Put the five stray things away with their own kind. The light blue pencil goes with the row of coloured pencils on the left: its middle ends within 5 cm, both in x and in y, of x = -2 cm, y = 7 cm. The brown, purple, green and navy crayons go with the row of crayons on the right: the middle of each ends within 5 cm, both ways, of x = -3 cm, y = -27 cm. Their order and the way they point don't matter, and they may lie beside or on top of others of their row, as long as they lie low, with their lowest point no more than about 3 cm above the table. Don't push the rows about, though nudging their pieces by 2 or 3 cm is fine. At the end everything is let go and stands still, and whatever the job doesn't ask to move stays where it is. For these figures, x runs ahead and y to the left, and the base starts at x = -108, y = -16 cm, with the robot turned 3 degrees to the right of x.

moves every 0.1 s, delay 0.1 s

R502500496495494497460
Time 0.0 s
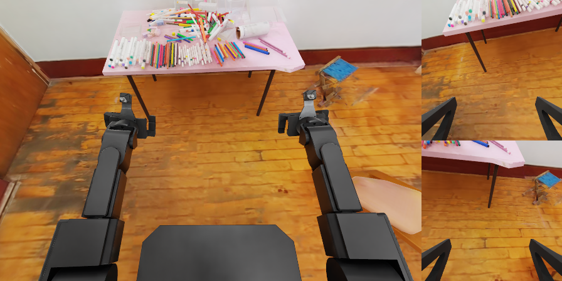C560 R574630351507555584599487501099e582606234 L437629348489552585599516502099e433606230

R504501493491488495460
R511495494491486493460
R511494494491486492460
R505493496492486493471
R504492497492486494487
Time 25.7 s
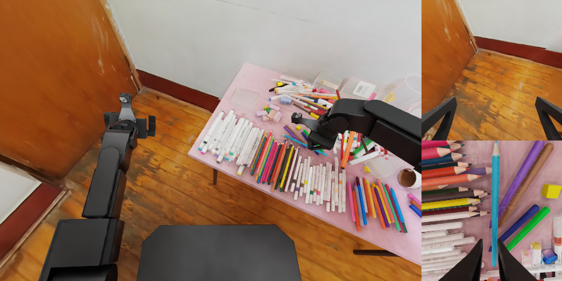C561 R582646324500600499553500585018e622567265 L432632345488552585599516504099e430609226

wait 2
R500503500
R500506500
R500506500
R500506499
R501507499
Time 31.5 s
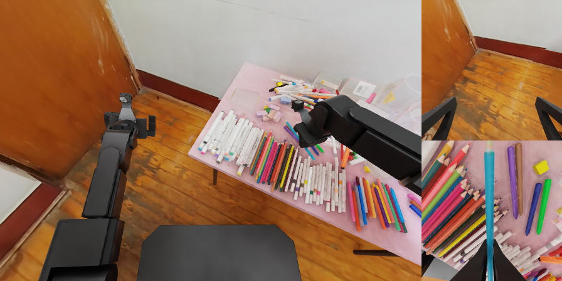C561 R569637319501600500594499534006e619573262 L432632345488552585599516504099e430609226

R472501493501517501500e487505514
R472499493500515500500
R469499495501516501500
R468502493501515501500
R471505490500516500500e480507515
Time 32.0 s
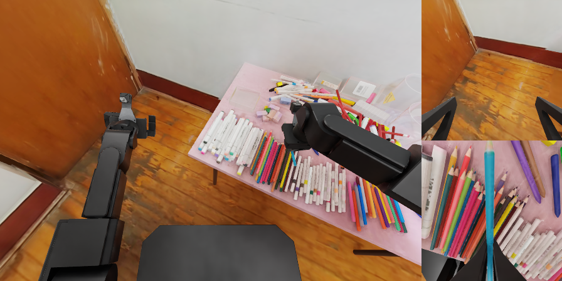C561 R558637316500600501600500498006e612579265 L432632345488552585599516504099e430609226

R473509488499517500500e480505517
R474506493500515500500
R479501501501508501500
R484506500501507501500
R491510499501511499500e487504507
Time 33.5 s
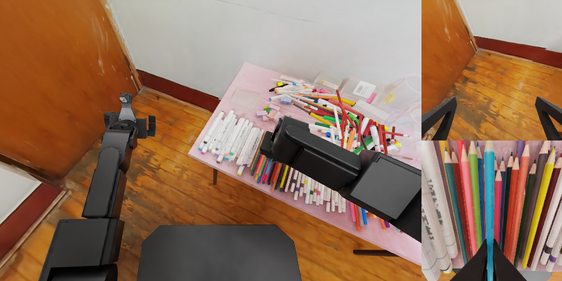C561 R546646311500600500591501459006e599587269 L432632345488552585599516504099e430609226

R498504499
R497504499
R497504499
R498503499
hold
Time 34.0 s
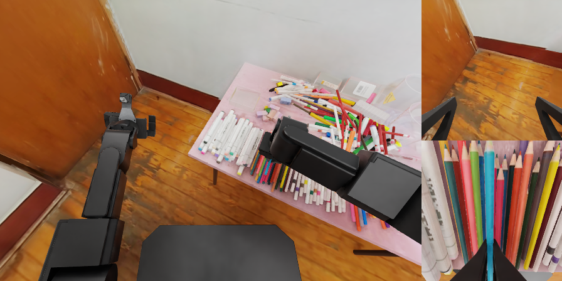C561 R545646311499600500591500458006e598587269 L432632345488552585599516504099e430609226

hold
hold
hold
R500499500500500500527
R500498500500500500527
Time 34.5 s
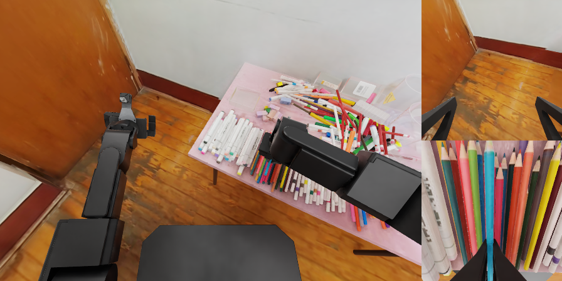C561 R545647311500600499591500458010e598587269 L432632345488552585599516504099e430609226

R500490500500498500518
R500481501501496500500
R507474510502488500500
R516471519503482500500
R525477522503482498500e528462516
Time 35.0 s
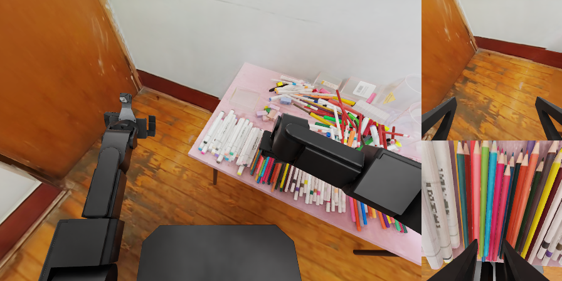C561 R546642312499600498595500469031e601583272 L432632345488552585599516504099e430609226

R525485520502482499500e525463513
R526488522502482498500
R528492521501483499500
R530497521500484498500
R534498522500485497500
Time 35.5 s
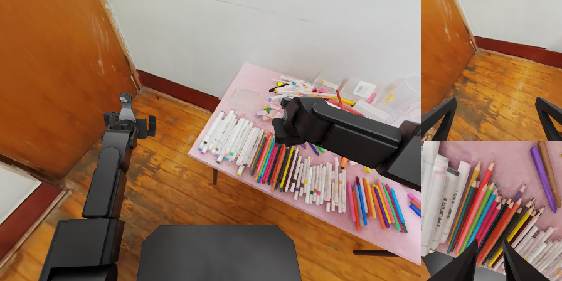C561 R554637321498600500600502505031e611569277 L432632345488552585599516504099e430609226

R533498524500485498500e513471508
R533499524501485498500e511472508
R536500524501485496500
R534503521500486497500
R525502514500493497500
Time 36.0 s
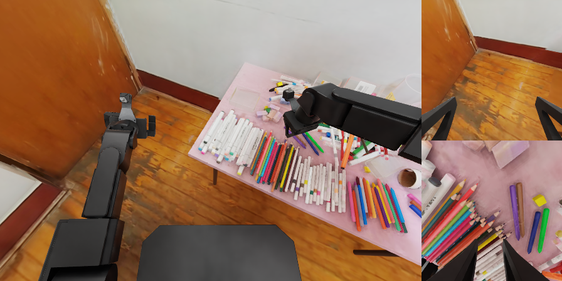C561 R564638331498600500593502538031e615560279 L432632345488552585599516504099e430609226

R523504513501495497500
R518506511501490499500
R520507512500492498500
R517503511501495497500
R511503508501499497500
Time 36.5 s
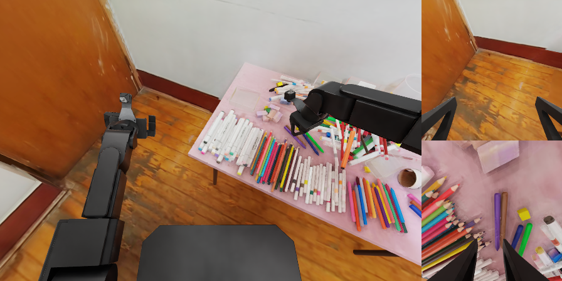C561 R572642336498600499586502551031e615557281 L432632345488552585599516504099e430609226

R503505504
R501506503
R502506501
R503507501
R503508500
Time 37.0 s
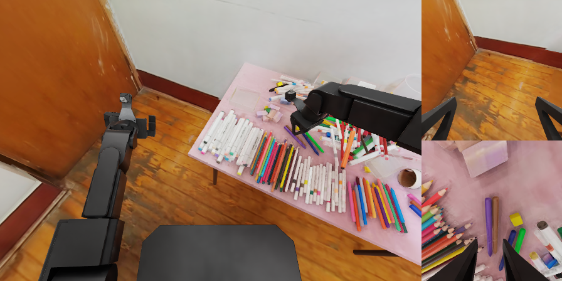C561 R573644338499600500586501552031e614558282 L432632345488552585599516504099e430609226

R502508498
R502505498
R502502498
hold
hold
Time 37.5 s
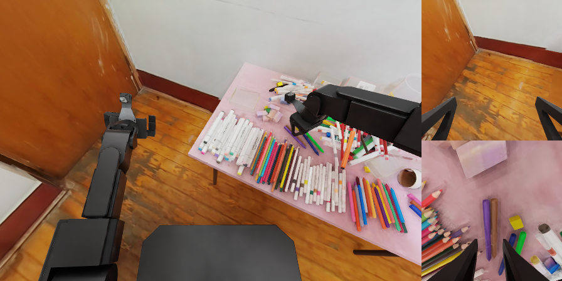C561 R573646338499600500586501551031e613558282 L432632345488552585599516504099e430609226

hold
hold
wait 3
R500502500
R501505500
R501506500
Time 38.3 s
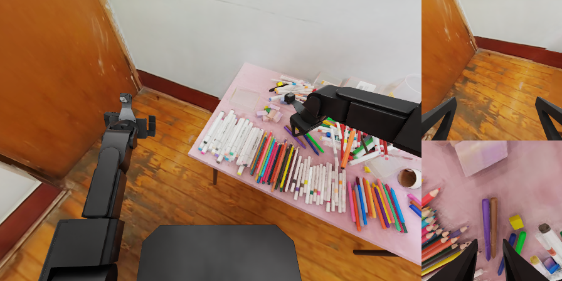C561 R573646338500600500585500552031e613559282 L432632345488552585599516504099e430609226

R502508499
R502509499
R502508499
R502508499
R502508500
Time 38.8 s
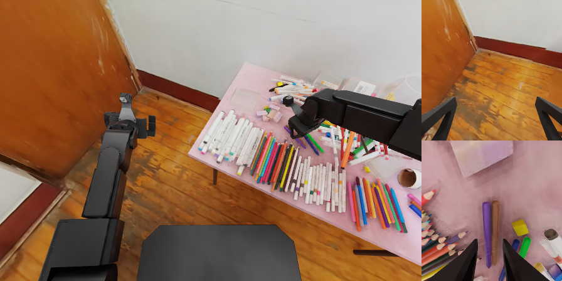C561 R573650337500600500585500552031e611560283 L432632345488552585599516504099e430609226

R502507500
R502504500
R502502500
R502501501
hold
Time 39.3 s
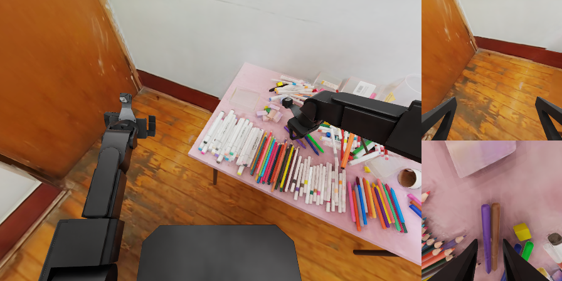C561 R573651337500600500585500552031e611561283 L432632345488552585599516504099e430609226

hold
hold
hold
hold
R500500500500499500495
R500500500500499500495
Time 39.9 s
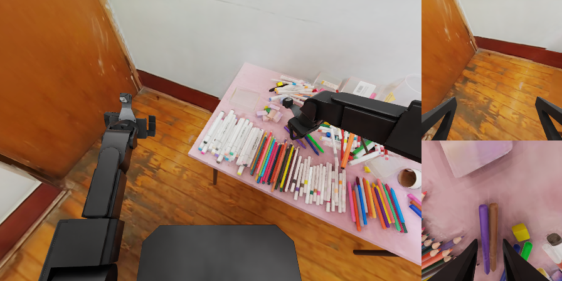C561 R574652338500600500585500552031e610561283 L432632345488552585599516504099e430609226

R500500500500500500492
R499500499500500501492
R499500499500500501492
R499500499500500500492
R500500499500500500492
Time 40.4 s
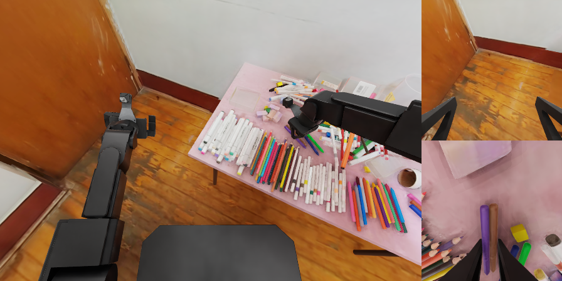C561 R574652338500600500585500553018e610561283 L432632345488552585599516504099e430609226

R499500498500500500493
R499500498500500500495
R500500498499500500495
R500490498499500500506
R500479499
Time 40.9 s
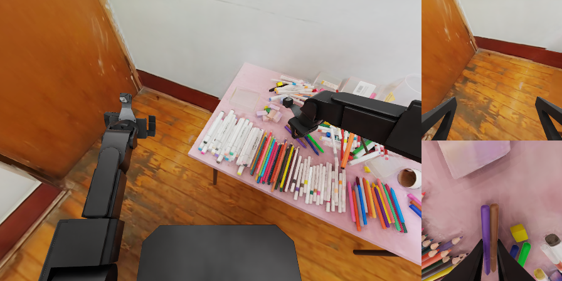C561 R574651338501600500585499552016e611560282 L432632345488552585599516504099e430609226

R503465496501507501500
R509456494502516502500
R505465499503509502500
R497482502503501502500
R494493504
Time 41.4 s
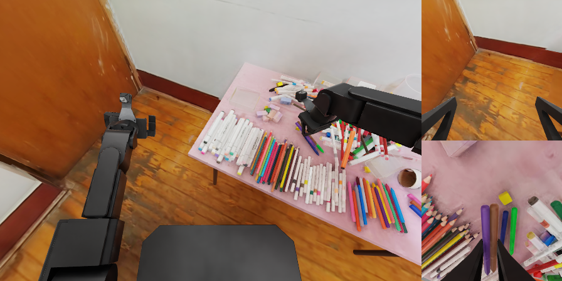C561 R578641333501600499592499540016e618556278 L432632345488552585599516504099e430609226

R495494504
R497494504
R497494505
R498495504
R498496504
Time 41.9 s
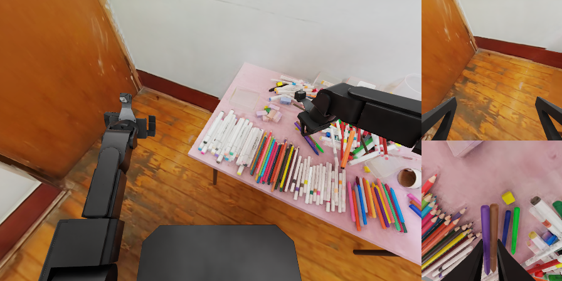C561 R577640333501600499592499540016e618556278 L432632345488552585599516504099e430609226

R498496503
R499496503
R499497503
hold
hold
hold
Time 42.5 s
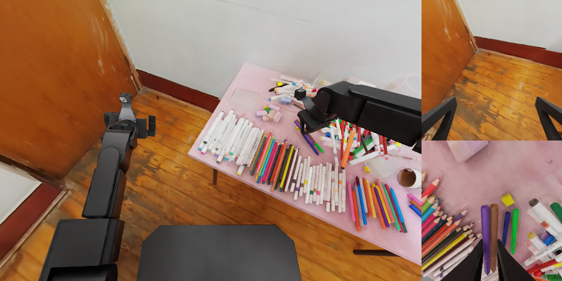C561 R576639334501600500591499540016e619556278 L432632345488552585599516504099e430609226

hold
R505498494500502500500
R509496489500504500500
R516497476499505501500
R525501466498507500500
R521505470498505499500
R517503471498505500500
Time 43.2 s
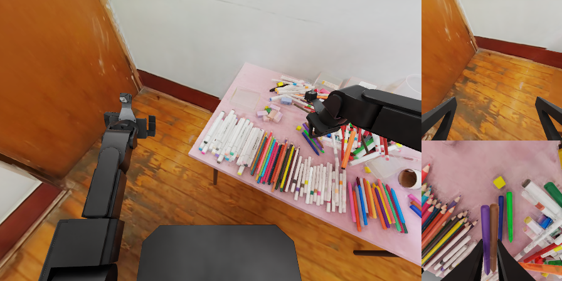C561 R582637328501600501595499533016e624554272 L432632345488552585599516504099e430609226

R518501470499507501500
R524502463499507500500
R527503461498507500500
R523502463498507501500
R523501464498507500500
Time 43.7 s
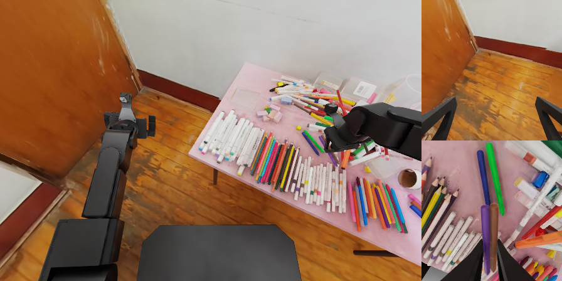C561 R591638315500600501598500521016e632551261 L432632345488552585599516504099e430609226

R524501463498507499500
R524501463499507500500
R523501463498507500500
R525500463498508499500
R524500464498508500500
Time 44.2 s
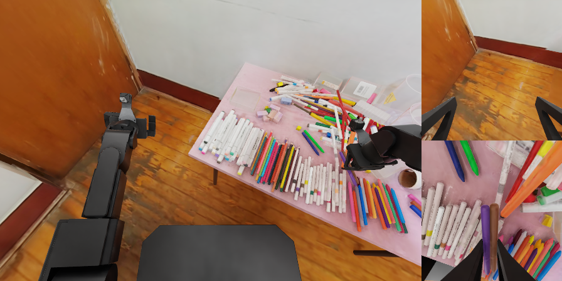C561 R602638301500600501600500508016e639545250 L432632345488552585599516504099e430609226

R525500463498507500500
R526503463498507499500e509484476
R525504463498507499500e507485478
R521505466498507500500
R515501478498504499500
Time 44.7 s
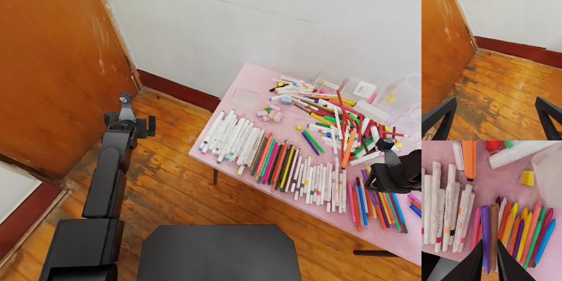C561 R613639286499600501600501495016e643538240 L432632345488552585599516504099e430609226

R512504483498503499500
R509508484499504500500
R513510480498504499500
R516508483498503498500
R516507485497503498500
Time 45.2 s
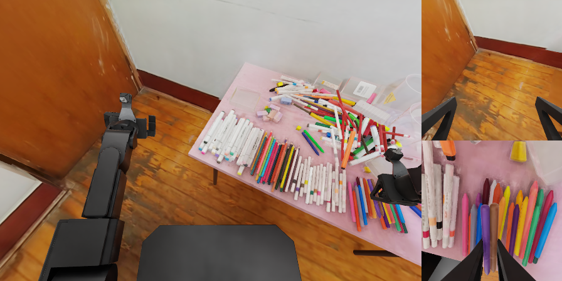C561 R616642281498600502599502490016e644536238 L432632345488552585599516504099e430609226

R513508488497503498500
R511508491498502498500
R509510491
R508511491
R505512490497501499500
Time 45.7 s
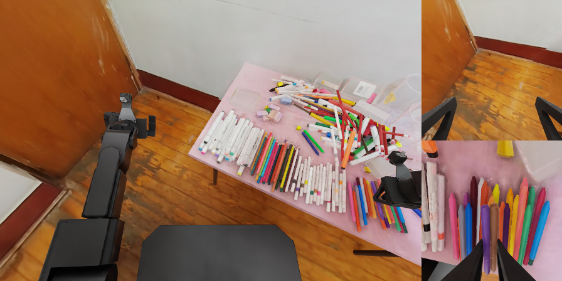C561 R619644280499600502599501488016e644536238 L432632345488552585599516504099e430609226

R505509490
R505507491
R506505491
R505505491
R505504491
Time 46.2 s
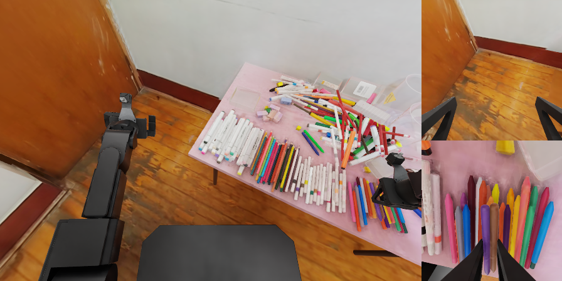C561 R619646280499600502599501488016e644537238 L432632345488552585599516504099e430609226

R505504491
R504503494
R503501497
R502501498
R501500499
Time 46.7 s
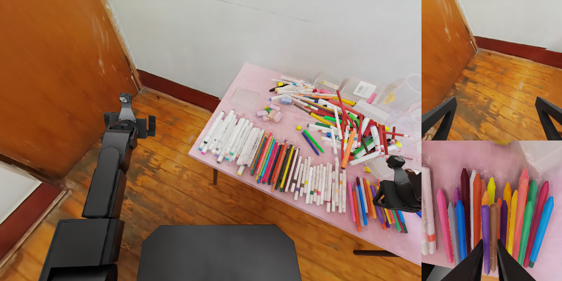C561 R620647278500600500599500487016e644537238 L432632345488552585599516504099e430609226

hold
hold
hold
R500499500501500500524
R500498500501500500524
R499489500500499500516
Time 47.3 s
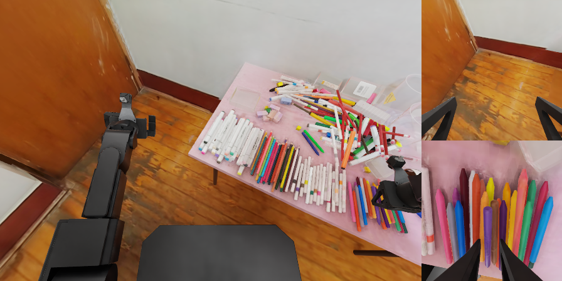C561 R620647278500600501599500487030e644537238 L432632345488552585599516504099e430609226

R498480501
R492475515501495500500
R484475527501492501500
R482480533505492502500
R478488534505492502500
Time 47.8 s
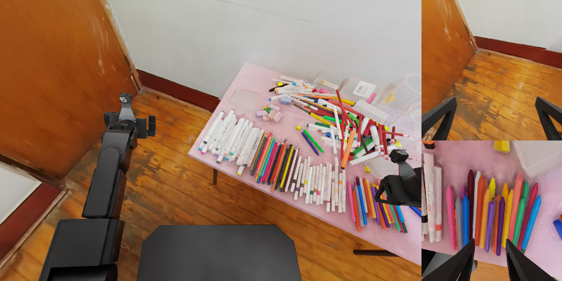C561 R619640281501600497600498493039e644535238 L432632345488552585599516504099e430609226

R477493534502492501500
R472493542503492502500
R483495530503494501500
R489496529503495500500
R489498531502494499500
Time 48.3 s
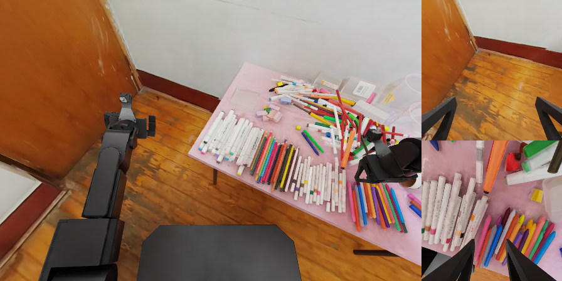C561 R609637293500600499600500506039e641541244 L432632345488552585599516504099e430609226

R480498541503493501500
R484499528502495501500
R489499528502495500500
R488498530501493499500
R482498540502493500500
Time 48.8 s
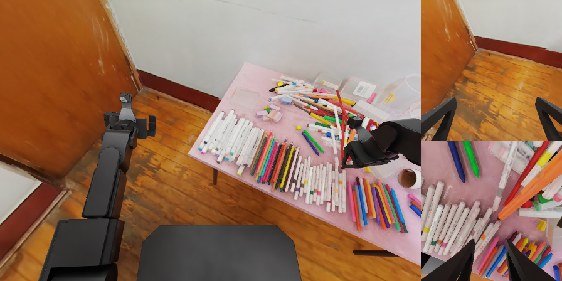C561 R602637306500600499598500518039e638547251 L432632345488552585599516504099e430609226

R485498529502495501500e489514515
R489500528502496500500e489513514
R488500531502494500500
R483501538502493500500
R487497531502496500500
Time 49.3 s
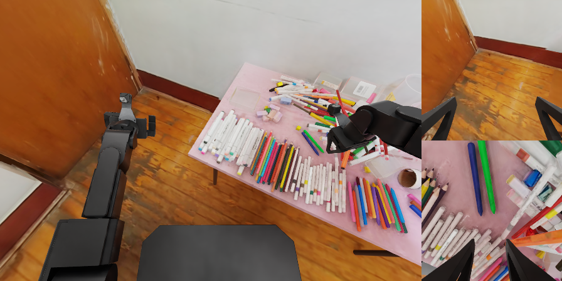C561 R593638319499600499595501530039e631554260 L432632345488552585599516504099e430609226

R492503524502496499500
R493508521501495499500
R491508522501496500500
R491505521502496500500
R497502515
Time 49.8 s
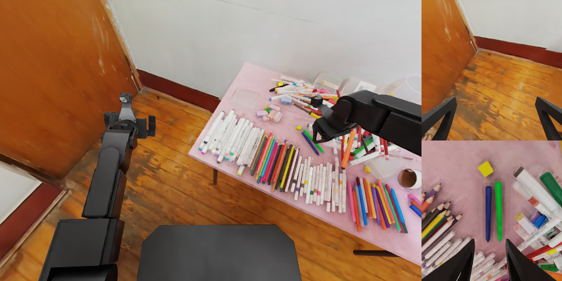C561 R587641328499600499592501539039e625558268 L432632345488552585599516504099e430609226

R501503510
R501505507
R500506506
R499506504
R499507503
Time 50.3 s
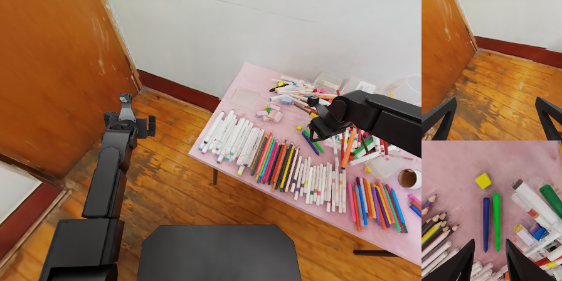C561 R587644331499600500592501539039e622559271 L432632345488552585599516504099e430609226

R500507503
R500507502
R499505501
R499503500
hold
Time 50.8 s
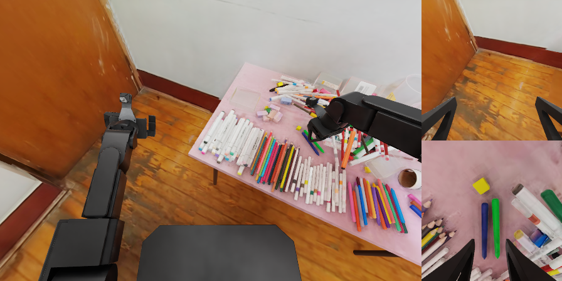C561 R587646332499600500592500539039e621560272 L432632345488552585599516504099e430609226

hold
hold
hold
R500504499
R501506498
R501507497
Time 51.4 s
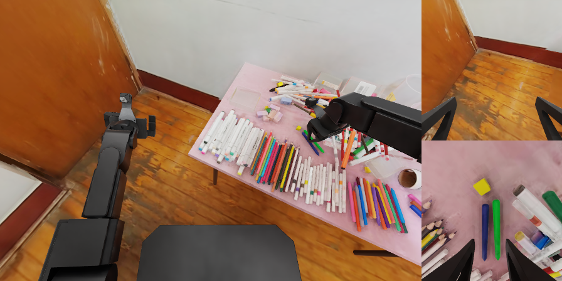C561 R587647332499600501592500540039e621560272 L432632345488552585599516504099e430609226

R501507498
R500507500
R500506501
R501506500
R501507500
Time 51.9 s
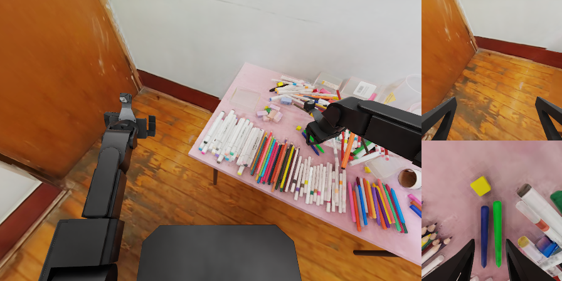C561 R587650331499600501592500540039e620562272 L432632345488552585599516504099e430609226

R501506500
R500504499
hold
R500500500
hold
R500499500
R500498500
hold
R499498500500500500495
R499498500500500500495
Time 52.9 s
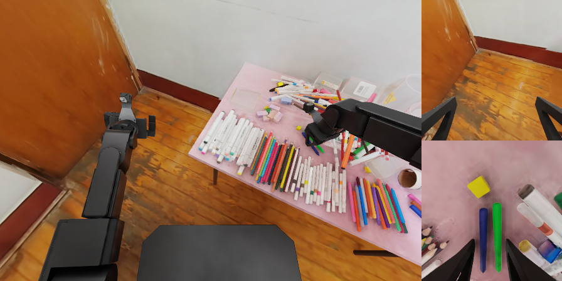C561 R587652331500600501592500539038e619563272 L432632345488552585599516504099e430609226

R499498500501500500492
R499499500500500500492
R499499500500499500492
R499499500500499501492
R500499500500500500492
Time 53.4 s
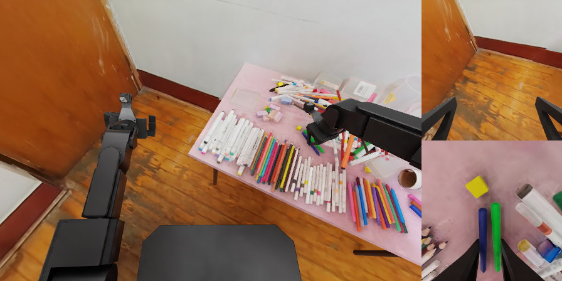C561 R587652331500600501592500539024e619563272 L432632345488552585599516504099e430609226

R500499500500500500492
R499499500500500501492
R499499500500500500493
R499499500500500500493
R499499501500500501495
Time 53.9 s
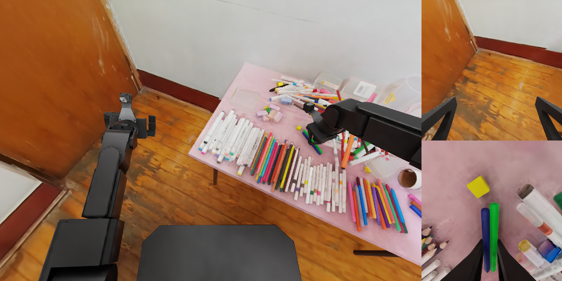C561 R587652331500600501592500539016e620562272 L432632345488552585599516504099e430609226

R500499500500500500506
R501489501
R500479501
R505467496501508501500
R511458493502516501500
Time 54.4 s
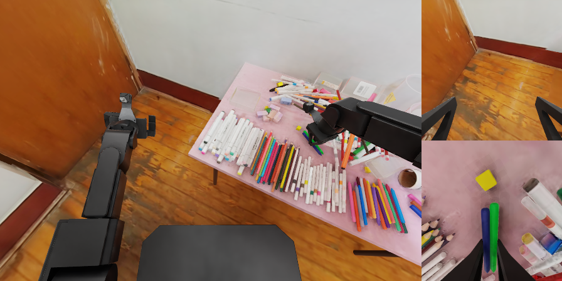C561 R587648329501600499593500538016e621561271 L432632345488552585599516504099e430609226

R507469496503510501500
R498488497
R494501497
R496502498
R497500500
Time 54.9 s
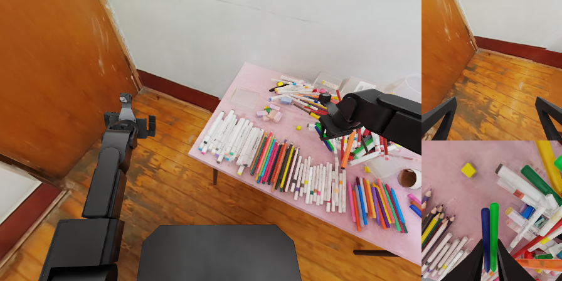C561 R590639328501600501597499526016e626557267 L432632345488552585599516504099e430609226

R497500500
R497500500
R497500500
hold
hold
hold
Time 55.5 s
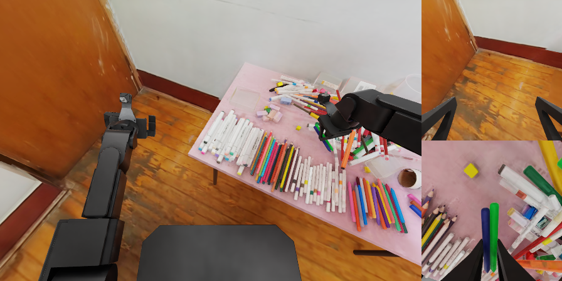C561 R590639328500600501596500526016e627557266 L432632345488552585599516504099e430609226

hold
R504498494500501500500
R508495488500503500500
R517495478500505500500
R527495472500506499500
R524497477500505498500
R520497477500504499500
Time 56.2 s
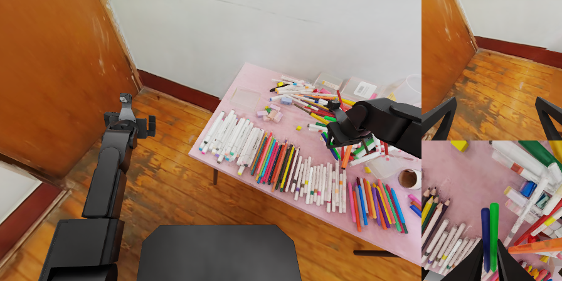C561 R595638319500600500598500520016e631555260 L432632345488552585599516504099e430609226

R519496476501505500500
R527497468500506499500
R521497480500504498500
R518496481500504498500
R517496478501505500500
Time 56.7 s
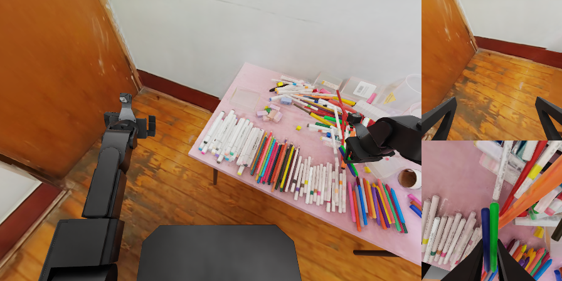C561 R603639308500600500599500511016e637550250 L432632345488552585599516504099e430609226

R526497467500506499500
R523497480500504498500
R519496482500503499500
R518497478501505500500
R528497466499506498500
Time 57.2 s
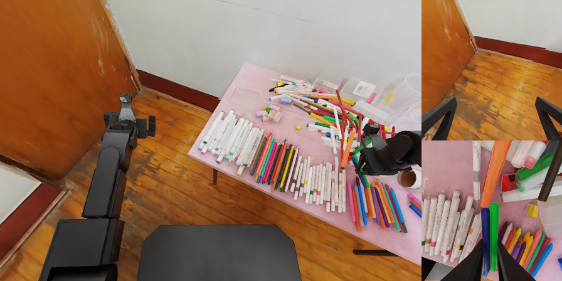C561 R610639297498600501600502503016e641544243 L432632345488552585599516504099e430609226

R522496479499504497500
R519497482500504498500
R518500479501505500500
R525501469499505498500
R522499481499504497500
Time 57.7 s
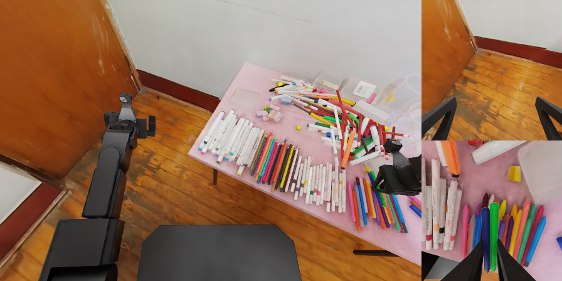C561 R619640285498600501600502494016e644537237 L432632345488552585599516504099e430609226

R514503486499503498500
R512506488
R514508485499503499500
R518506487499504498500
R519504490499503497500
